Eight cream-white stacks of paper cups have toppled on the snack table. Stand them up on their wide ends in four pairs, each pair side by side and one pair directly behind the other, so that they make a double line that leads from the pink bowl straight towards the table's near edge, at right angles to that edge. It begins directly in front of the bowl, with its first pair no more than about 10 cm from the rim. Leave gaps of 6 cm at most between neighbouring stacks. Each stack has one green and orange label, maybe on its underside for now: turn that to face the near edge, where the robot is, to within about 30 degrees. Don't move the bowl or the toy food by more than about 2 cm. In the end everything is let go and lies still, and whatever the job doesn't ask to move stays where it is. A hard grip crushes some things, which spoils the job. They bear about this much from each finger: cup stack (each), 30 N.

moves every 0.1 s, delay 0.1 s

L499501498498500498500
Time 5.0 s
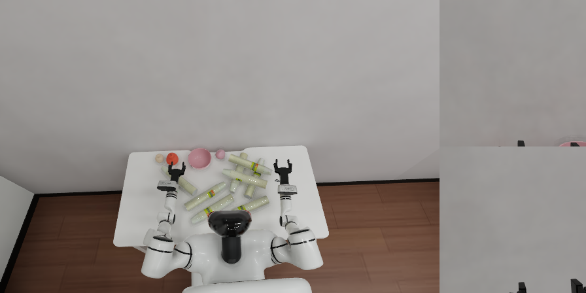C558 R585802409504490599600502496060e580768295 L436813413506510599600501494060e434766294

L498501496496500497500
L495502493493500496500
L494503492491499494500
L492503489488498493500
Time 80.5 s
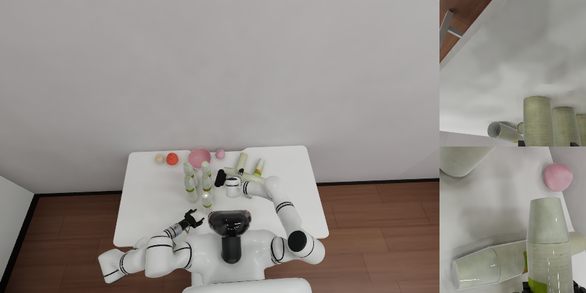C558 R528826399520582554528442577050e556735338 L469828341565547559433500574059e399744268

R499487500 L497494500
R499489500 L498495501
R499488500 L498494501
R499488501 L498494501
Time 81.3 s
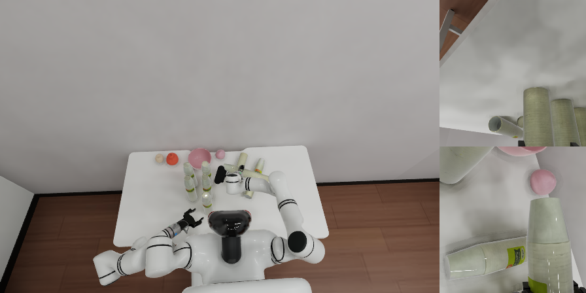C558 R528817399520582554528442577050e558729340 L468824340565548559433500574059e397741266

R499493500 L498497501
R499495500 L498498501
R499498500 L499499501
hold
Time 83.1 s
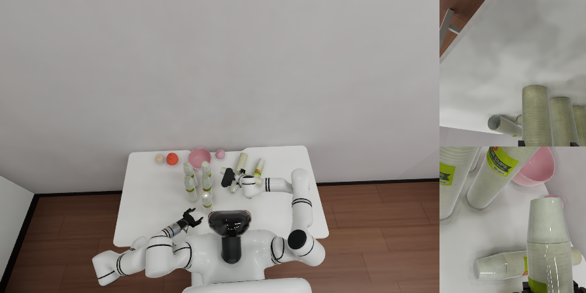C558 R523811387488586550533456583050e583726338 L468823341565548559433500574059e396740266

R491491474498493518500
R491491474498493518500
R491492473499494518500
R489492472499494518500e537513464
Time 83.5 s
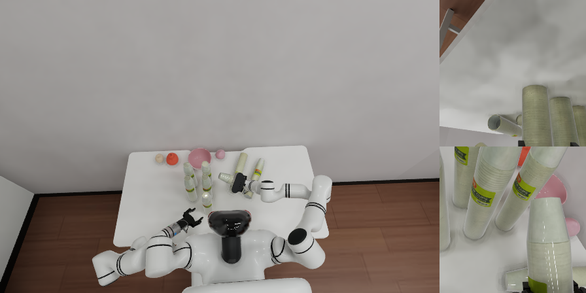C558 R519807376462581545534467588050e601728329 L468823341565548559433500574059e396740266

R488493468499494518500
R488494468499495519500
R487496467499494518500
R486498466499494517500
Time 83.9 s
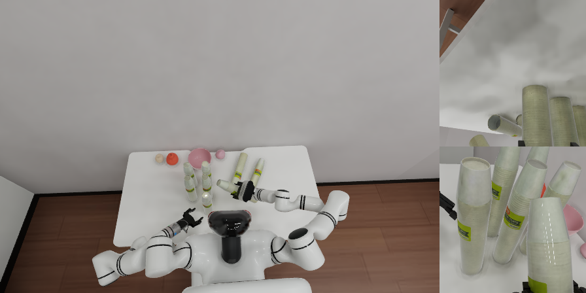C558 R514804363438568539533477592050e613732316 L468823341565548559433500574059e396740266

R491499476499496511500
R491501477499497510500
R485499472500496514500e504512479
R487501474499496512500
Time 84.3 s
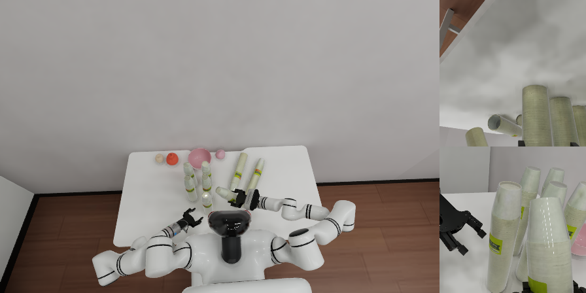C558 R509803352424555534530484594050e617735307 L468823341565548559433500574059e396740266

R485500476499496511500
R480498473500495514500
R483500476499496512500
R482500479499496511500
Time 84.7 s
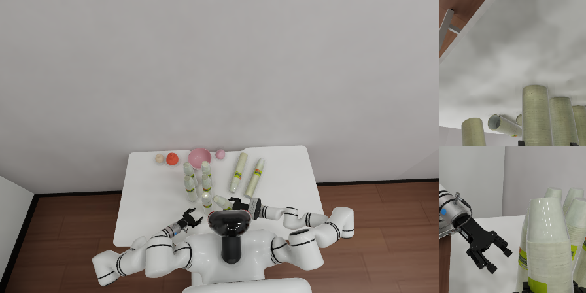C558 R503803343414542529527489596050e616740304 L468823341565548559433500574059e396740266

R475497477500494514500
R480498480500495511500e488512507
R478497484500495511500e484514511 L498499502
R471494484499494515500 L496498504500501499500
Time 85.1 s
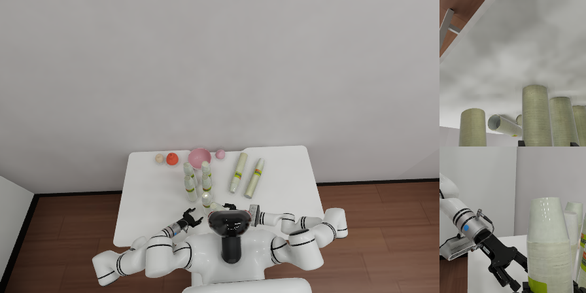C558 R494802335406527523522494597050e611745305 L468823341565548559433500574059e396740267

R480497488500495510500 L498498504
R482498492500496508500 L497498505500502499500
R476497492500495510500e475521502 L495497506500502498500
R473499490500494511500e470523501 L491496510501503499500
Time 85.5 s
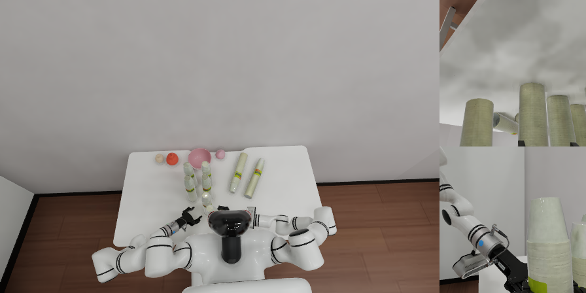C558 R485801331402512515515497599050e602752308 L466822343567546558434502575059e395739270

R477500495500495510500 L491496510500504498500
R482507496500496508500 L490494512500504498500
R487512495500497505500 L490495512500504498500
R492511496500498503500 L493496509500503499500
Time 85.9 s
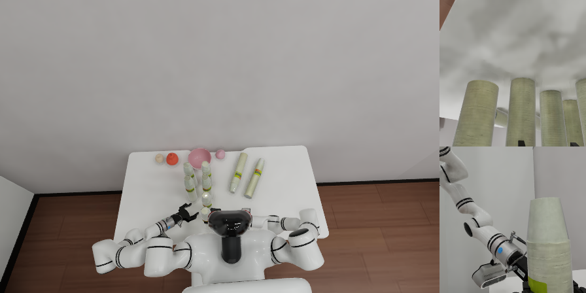C558 R477803329401502510510499599050e590759309 L461820348571544555438505578059e394737276

R496508498 L495498506500502499500
R498509497 L496497505
R499508497 L496498505500502499500
R499506497 L498498504
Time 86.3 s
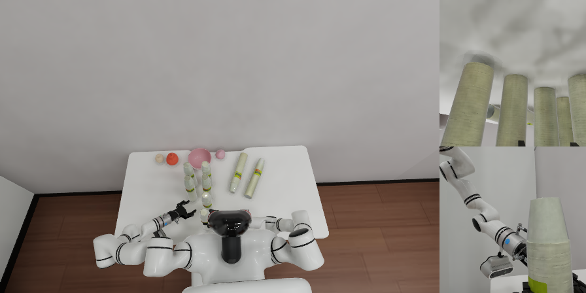C558 R477807329400500509509499600050e584762308 L459818350573543553439506579059e393737280

R500506498 L497499504500502500500
R500507497 L498498503500502499500
R499507497 L497498504
R499503497
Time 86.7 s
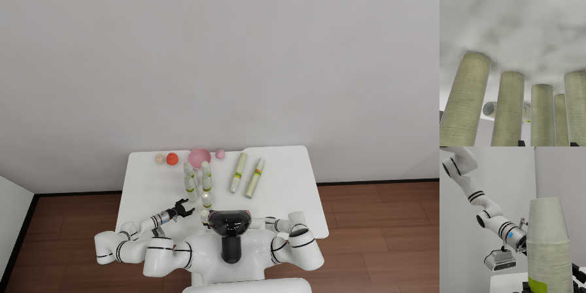C558 R477810329400500510510499600050e581764307 L457818352574542552440506580059e393736283

R499500497
R500500497 L502500499
R500500498 L502500499
R500500497
R500500498
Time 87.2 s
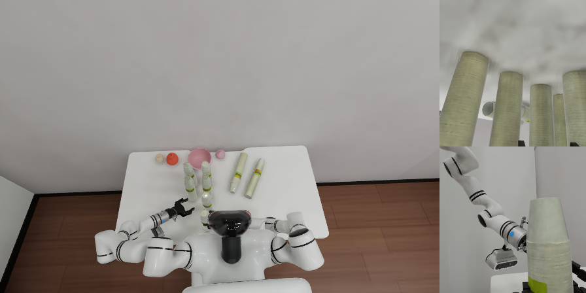C558 R477810329400500509509499600050e580764307 L457818352574542552441506580059e393736283

hold
hold
hold
hold
R500500500500500500514
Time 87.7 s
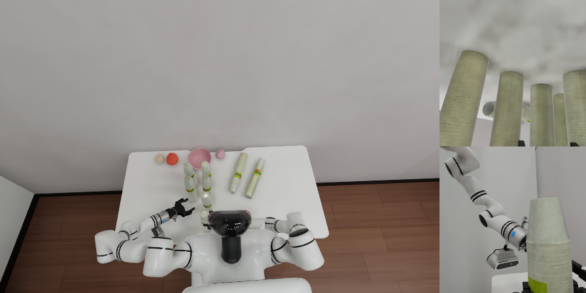C558 R477810329400500509509499600050e580764307 L458818352574542552441506580059e393736283

R500500500500500500510
R500500500500500500508
hold
hold
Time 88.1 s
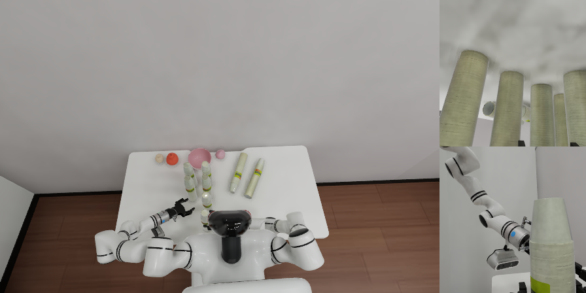C558 R477810329400500509509499600059e580764307 L458818352574542552441506580059e393736283

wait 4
R508500499
R516500498
R525501498
R529500497
